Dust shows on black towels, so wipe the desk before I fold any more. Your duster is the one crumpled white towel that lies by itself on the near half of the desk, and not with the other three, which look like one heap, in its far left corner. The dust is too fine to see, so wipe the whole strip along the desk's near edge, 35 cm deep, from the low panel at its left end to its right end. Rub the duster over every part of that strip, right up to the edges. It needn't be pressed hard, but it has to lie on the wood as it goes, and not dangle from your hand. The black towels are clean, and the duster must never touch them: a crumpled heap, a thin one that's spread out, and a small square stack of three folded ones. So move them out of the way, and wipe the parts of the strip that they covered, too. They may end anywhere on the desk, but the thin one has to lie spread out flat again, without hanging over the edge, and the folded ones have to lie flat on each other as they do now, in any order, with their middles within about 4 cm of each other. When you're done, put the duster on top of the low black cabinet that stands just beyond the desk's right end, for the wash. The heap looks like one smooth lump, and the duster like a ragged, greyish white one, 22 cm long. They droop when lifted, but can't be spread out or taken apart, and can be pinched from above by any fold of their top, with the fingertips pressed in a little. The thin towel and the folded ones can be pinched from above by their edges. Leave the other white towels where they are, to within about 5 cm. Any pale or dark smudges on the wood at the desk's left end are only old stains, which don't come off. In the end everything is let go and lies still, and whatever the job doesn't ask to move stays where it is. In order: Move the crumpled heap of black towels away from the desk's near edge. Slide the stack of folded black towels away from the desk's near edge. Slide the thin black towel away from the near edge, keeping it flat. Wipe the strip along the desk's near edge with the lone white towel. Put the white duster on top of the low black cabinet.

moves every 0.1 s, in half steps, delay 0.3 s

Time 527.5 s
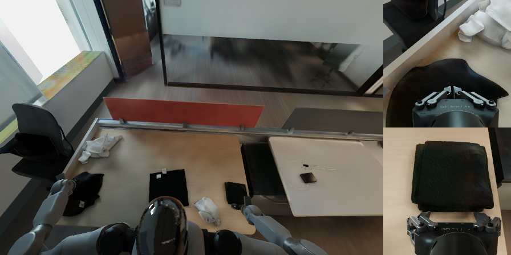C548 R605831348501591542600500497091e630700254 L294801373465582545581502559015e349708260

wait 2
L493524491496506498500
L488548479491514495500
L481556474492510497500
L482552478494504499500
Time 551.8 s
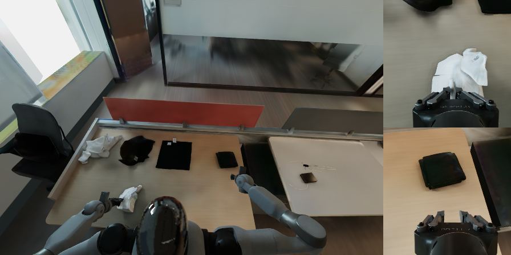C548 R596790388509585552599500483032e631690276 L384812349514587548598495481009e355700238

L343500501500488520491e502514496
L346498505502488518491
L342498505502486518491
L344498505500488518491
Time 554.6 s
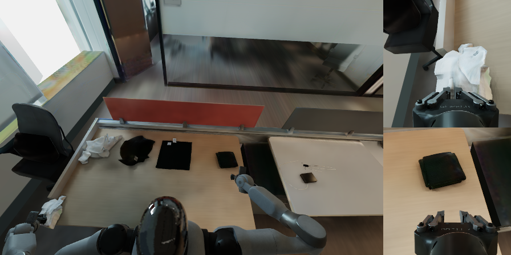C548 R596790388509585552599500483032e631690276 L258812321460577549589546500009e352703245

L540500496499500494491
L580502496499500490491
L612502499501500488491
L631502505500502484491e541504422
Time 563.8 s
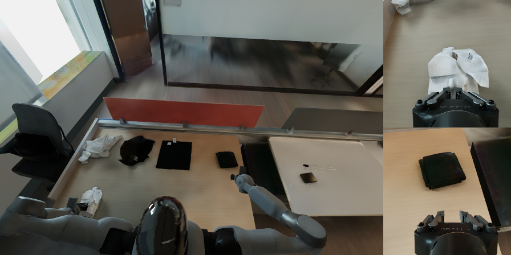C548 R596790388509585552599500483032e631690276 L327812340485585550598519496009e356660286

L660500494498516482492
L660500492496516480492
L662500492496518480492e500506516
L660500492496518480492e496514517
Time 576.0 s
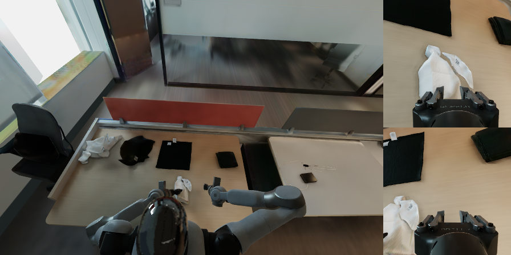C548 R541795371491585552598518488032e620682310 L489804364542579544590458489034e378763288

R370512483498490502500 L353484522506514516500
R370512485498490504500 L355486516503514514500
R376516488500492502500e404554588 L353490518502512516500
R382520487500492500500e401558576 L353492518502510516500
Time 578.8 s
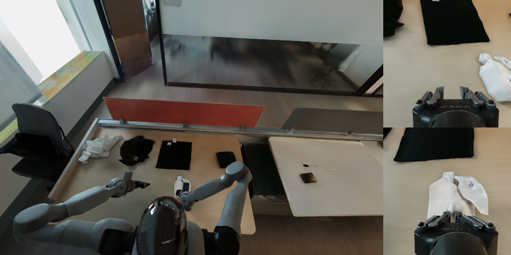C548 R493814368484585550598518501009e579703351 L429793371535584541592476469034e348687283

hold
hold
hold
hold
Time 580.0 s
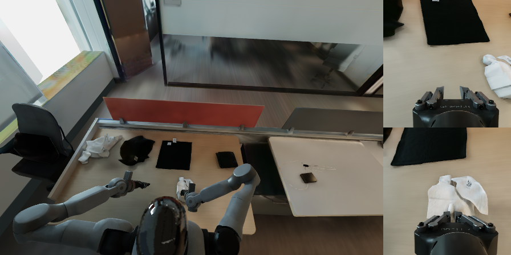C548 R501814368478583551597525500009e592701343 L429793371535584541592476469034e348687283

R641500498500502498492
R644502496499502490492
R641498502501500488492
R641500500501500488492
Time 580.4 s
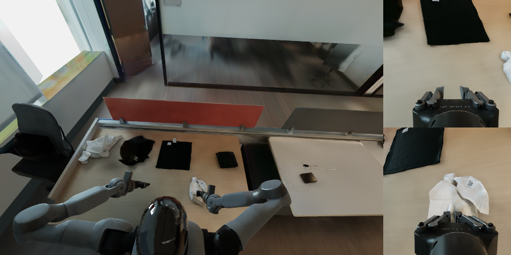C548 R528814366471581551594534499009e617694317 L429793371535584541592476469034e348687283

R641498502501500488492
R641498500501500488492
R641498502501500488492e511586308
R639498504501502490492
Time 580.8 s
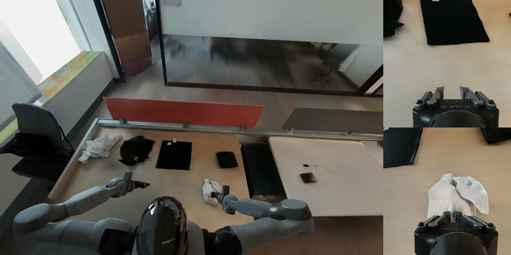C548 R552814365476583550596527501009e628689294 L429793371535584541592476469034e348687283

R641496506505504489492
R641496506505504487492e477550410
R642498498501504488492
R642500496501504486492
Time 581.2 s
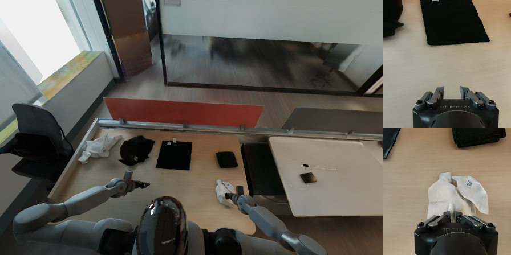C548 R579815363482586548598517505009e630703259 L429793371535584541592476469034e348687283

R636500493501504486492
R627502487499504488492e499480492
R589502463499504492492e493480471
R554504438499502494492
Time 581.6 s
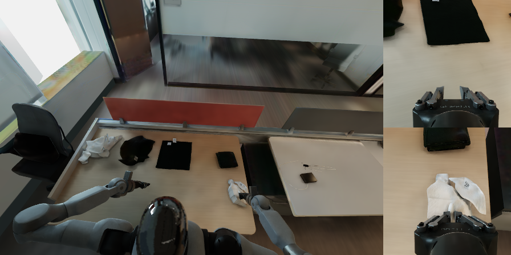C548 R610814364492586550600506506009e626710244 L429793371535584541592476469034e348687283

R501504430
R468500441500502504492
R417498470499500510492e494478480
R387500491499500514492e507472509
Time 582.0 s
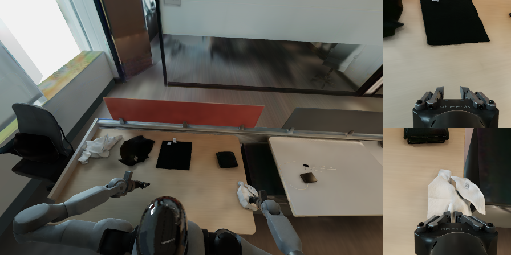C548 R625814356497586550600501505009e624708238 L429793371535584541592476469034e348687283

R363498501499496514492
R361502500497498514492
R358500504500496516492
R358496506502494516492
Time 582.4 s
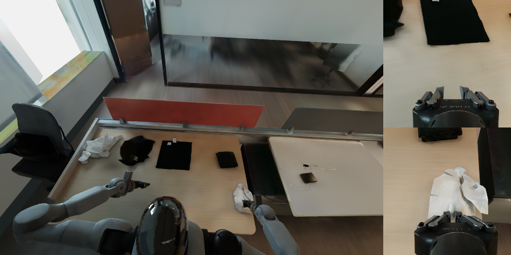C548 R612814351493586551600506503009e622706233 L429793371535584541592476469034e348687283

R361498502500494516492e528480576
R359498502498492516492e532472601
R361504498497490512492
R361502498497492512492
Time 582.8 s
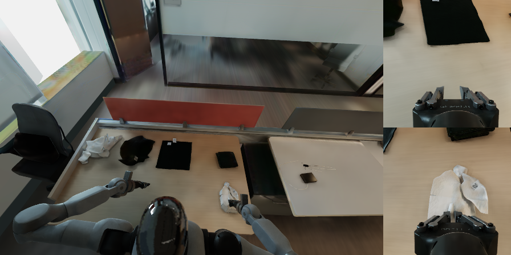C548 R585814351484585550599516504009e625706239 L429793371535584541592476469034e348687283

R361502498497492512492
R363502495497490510492
R361504492497490510492
R361502496497492512492
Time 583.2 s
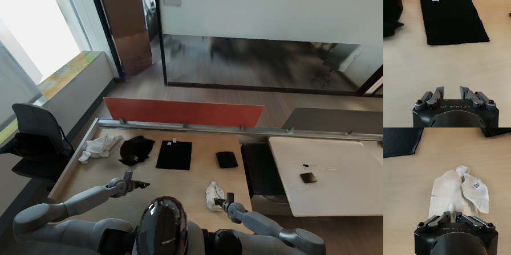C548 R553813353472582550596528507009e630699269 L429793371535584541592476469034e348687283

R361502496497492512492
R361502500499492510492e422528650
R359502500497494512492e407528642
R361500502497494512492
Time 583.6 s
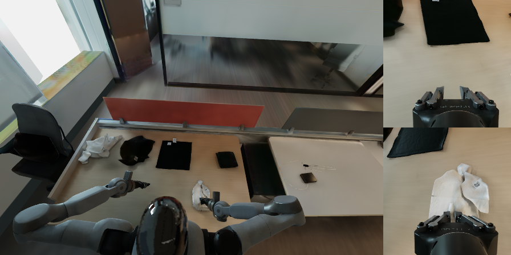C548 R530814354465581547593534510009e626697302 L429793371535584541592476469034e348687283

R379500498499494510492
R393500492499492508492e415526577
R436502458498478504492e445492550
R467498431502464502492
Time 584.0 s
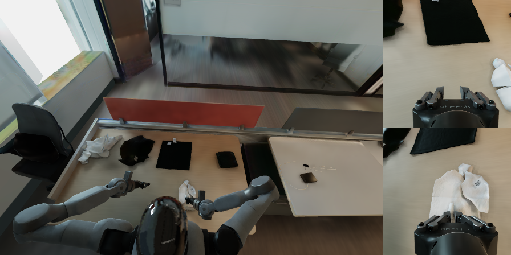C548 R499814354456578545589543513009e607704330 L429793371535584541592476469034e348687283

R524504435500472498492
R556502454500480496492
R601504480501494492492e550434455
R624502492503500490492e562430434
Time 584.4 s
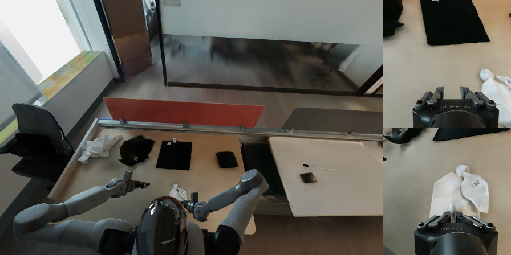C548 R487814346448577538585545526009e598705339 L429793371535584541592476469034e348687283

R639502498505508487492
R639500498503516488492
R636500495501518490492
R634500495503516490492e570464358
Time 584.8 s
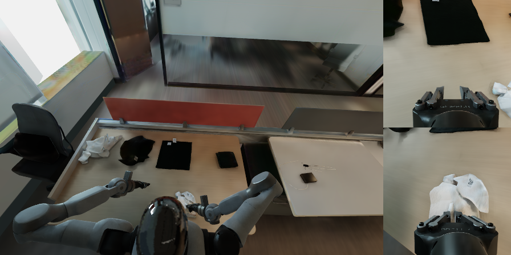C548 R507814340449579535585540534009e609692327 L429793371535584541592476469034e348687283

R636502497503516488492e560468351
R635500499503520490492
R637498503503518490492
R639500502503516488492
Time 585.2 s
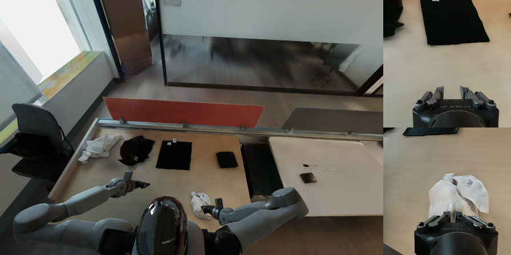C548 R535814338459582541591532527009e623682305 L429793371535584541592476469034e348687283

R643500502503516486492e481432490
R642502496502516484492e481444492
R644502498502516484492
R640502496500514484492
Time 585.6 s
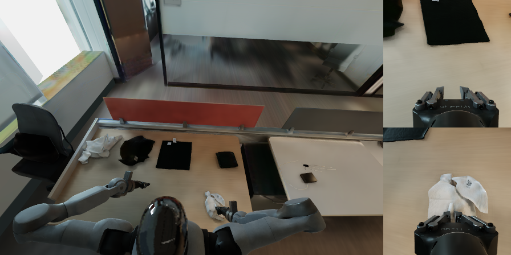C548 R561814338470583546595525516009e624671292 L429793371535584541592476469034e348687283

R642502496500510484492
R640500496500506484492
R644500498500504482492
R642500498500502484492e500494484
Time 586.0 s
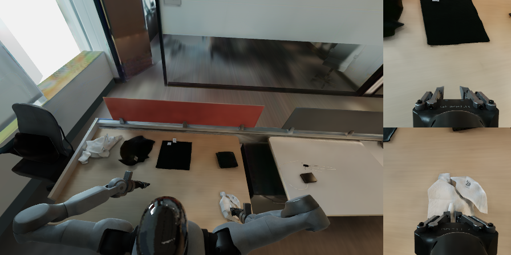C548 R589814337484585550599515506009e621662291 L429793371535584541592476469034e348687283

R618500498501500486492e504500481
R596500499501500490492
R548500499
R522502500
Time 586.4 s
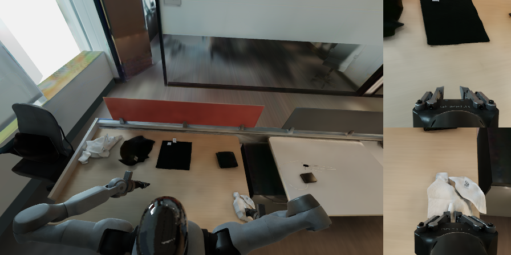C548 R616814336494587550600504505009e619659290 L429793371535584541592476469034e348687283

hold
hold
hold
hold
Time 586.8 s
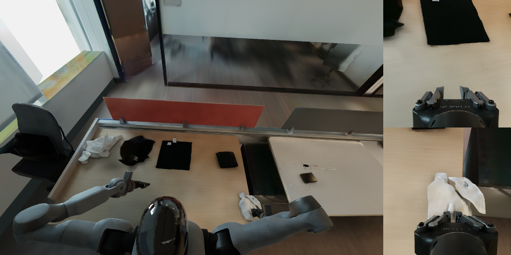C548 R625814336497587550600501505009e620659289 L429793371535584541592476469034e348687283

hold
hold
hold
hold
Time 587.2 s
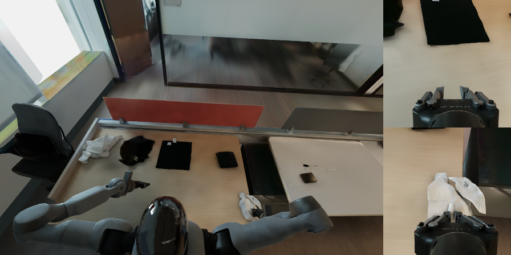C548 R625814336497587550600501505009e620659289 L429793371535584541592476469034e348687283

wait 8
R496500464
R495500430
R472502424
R452500444498502504492e502496480
R409500473499500510492e505498471
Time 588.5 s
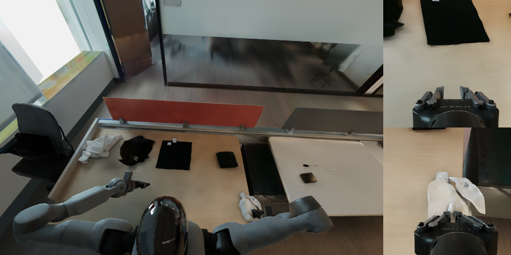C548 R625814332496586551600501505009e620659289 L429793371535584541592476469034e348687283

R383500493499502514492
R360498506500500516492
R358498506500498516492
R356498504500488518492e514524481
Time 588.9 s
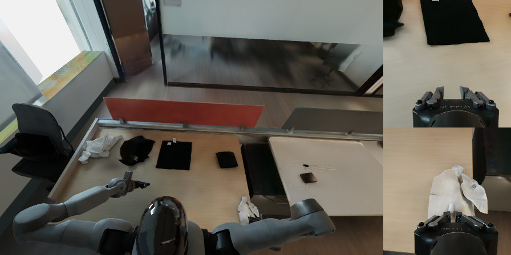C548 R613814323494586550600505504009e620659286 L429793371535584541592476469034e348687283

R358498504500478516492e516530480
R364496509500476516492
R362496508500476516492
R364496505497478514492
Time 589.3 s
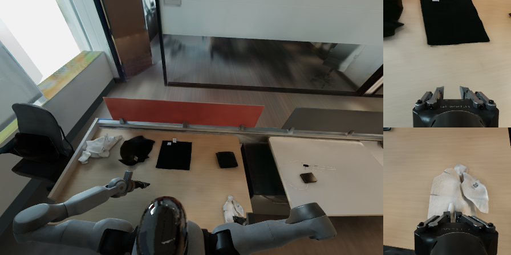C548 R585815324482586548598515510009e623663284 L429793371535584541592476469034e348687283

R360496506495476515492
R360494508497476512492
R362494510497476512492
R360492510495476513492
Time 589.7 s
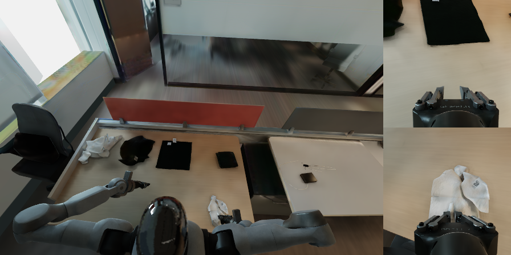C548 R558815324465584541593525526009e627674279 L429793371535584541592476469034e348687283

R365490515497478512492
R361486520499480514492
R359488520497480514492
R359490520497486512492
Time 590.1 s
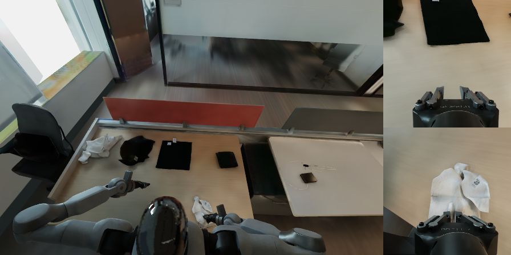C548 R531816324453584528584533542009e630702265 L429793371535584541592476469034e348687283

R363492517497492510492e461602612
R383496499497490508492
R401496492497488506492
R442500458494484503492e486518562
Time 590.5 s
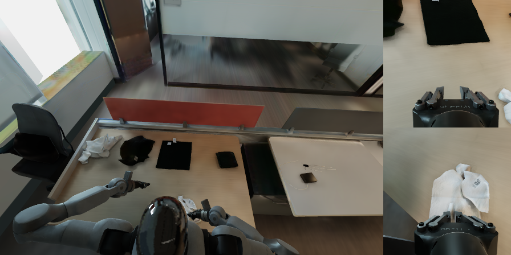C548 R503814326444580519576542550009e621738262 L429793371535584541592476469034e348687283

R475500430496478498492
R526502437499486494492
R556498458501496494492
R600500476503500492492e564376476
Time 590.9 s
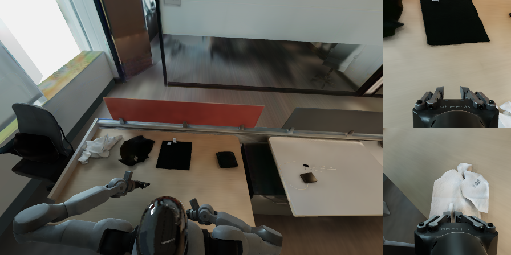C548 R486814321439579511569546555009e616747276 L429793371535584541592476469034e348687283

R623500486507500491492e565344467
R642504496509514489492
R638502492509526491492
R637504485507530489492
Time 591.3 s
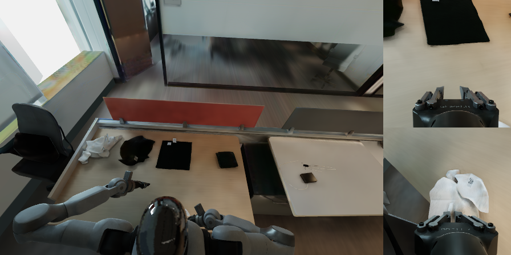C548 R499814313442581510569543559009e624730273 L429793371535584541592476469034e348687283

R637504483505530489492
R637504485505528489492
R641506486505528487492
R642506488505530487492
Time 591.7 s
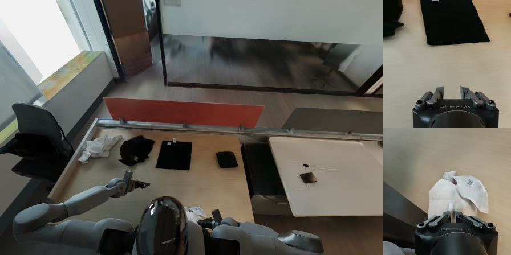C548 R526813314449582526581535548009e631697265 L429793371535584541592476469034e348687283

R639506486505530487492e480418520
R639506486505528485492e480432524
R639506484502528484492
R639504486500528484492
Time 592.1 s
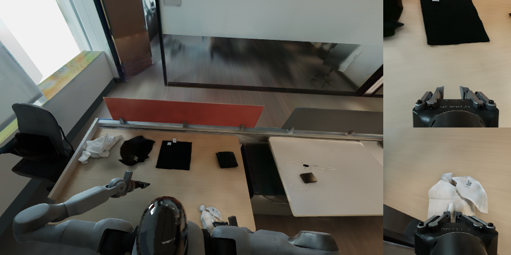C548 R554813313462583541591527531009e628675263 L429793371535584541592476469034e348687283

R638504488498528484492
R640502492500518484492
R638500494500510484492
R644500494500506482492
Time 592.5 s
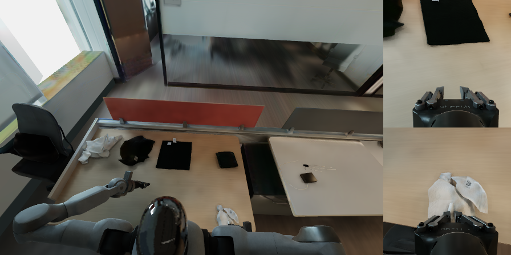C548 R578814311477585548597519514009e624665266 L429793371535584541592476469034e348687283

R642498494502500484492e493484511
R619498506501500486492e497492508
R596500517499500488492
R552498563501500494492
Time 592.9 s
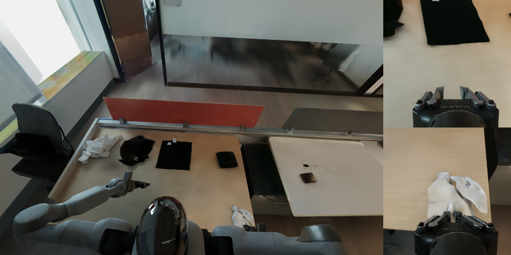C548 R608814310491586550600508504009e622660266 L429793371535584541592476469034e348687283

R528498600
R507494632
R506494638
R506494642
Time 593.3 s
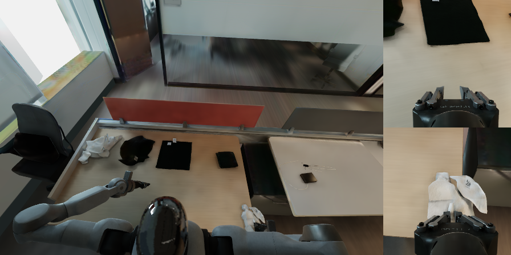C548 R624815317497587549600501504009e622660266 L429793371535584541592476469034e348687283

R508494642
R508492642
R508492642e525590506
R508492620e519586506
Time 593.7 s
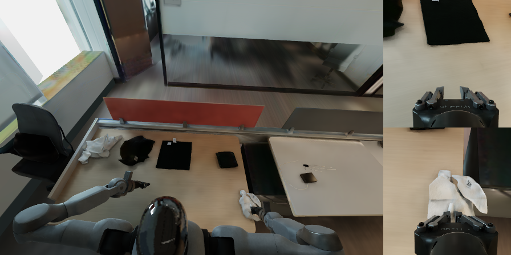C548 R625815343497587549600502504009e626669264 L429793371535584541592476469034e348687283

R509496594
R507498548
R504494520
R504498502
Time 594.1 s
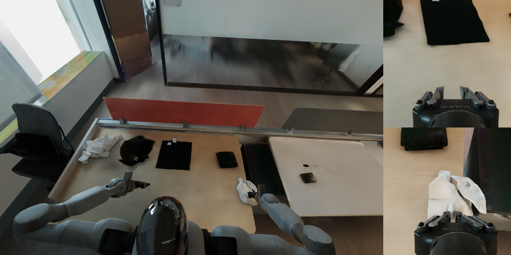C548 R626814368497587549600501505009e630685265 L429793371535584541592476469034e348687283

R504498502
R504498502
hold
hold
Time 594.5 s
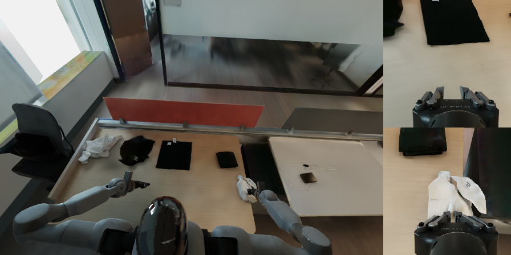C548 R626814372497586550600502504009e631690265 L429793371535584541592476469034e348687283

hold
hold
hold
hold
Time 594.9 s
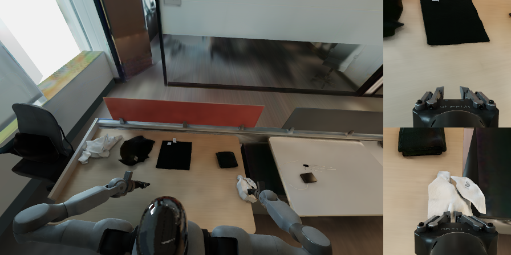C548 R626814372497586550600501504009e631690265 L429793371535584541592476469034e348687283

hold
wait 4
R526476520
R552452541
R585432570
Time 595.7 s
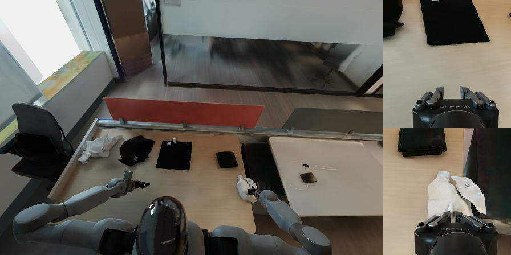C548 R626814372497586550600501504009e631691265 L429793371535584541592476469034e348687283

R600432581
R617460591504516481492
R624488596504530463492
R602516595502532462492
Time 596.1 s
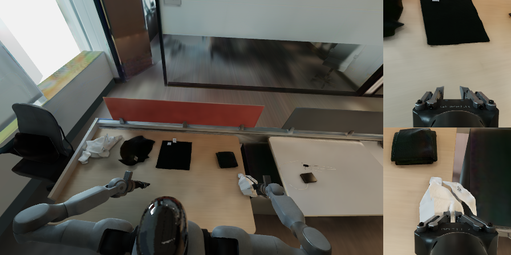C548 R635807378497587549600501506009e631693265 L429793371535584541592476469034e348687283

R626524598499534452492e486546622
R624538600499534450492e475560633
R581554585500524464492
R544590538500512484492
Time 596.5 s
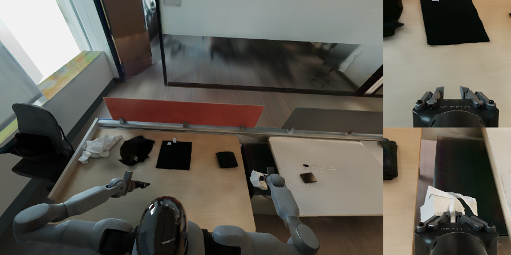C548 R662804395525584548597478488009e630711274 L429793371535584541592476469034e348687283

R519614510
R509608493
R501590494
R500572496
